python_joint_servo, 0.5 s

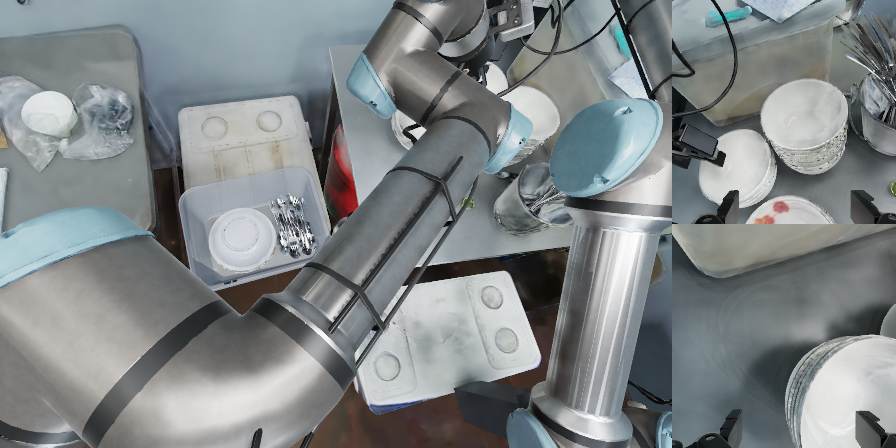R joints 76 -30 30 -77 -91 -86, 802 -461 90, -24 4 -97, -92 29 24, 88. L joints 38 -37 43 -133 -109 -134, 632 -323 230, 9 -64 -77, -96 15 -24, 88. Camera 259 88 701, 31 -18 -93, -22 -97 11
right.servo_j([1.333, -0.517, 0.529, -1.340, -1.588, -1.499])
right.gripper.move(0.088)
left.servo_j([0.671, -0.638, 0.757, -2.318, -1.907, -2.341])
left.gripper.move(0.088)

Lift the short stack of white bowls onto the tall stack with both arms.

right.servo_j([1.332, -0.523, 0.533, -1.343, -1.588, -1.498])
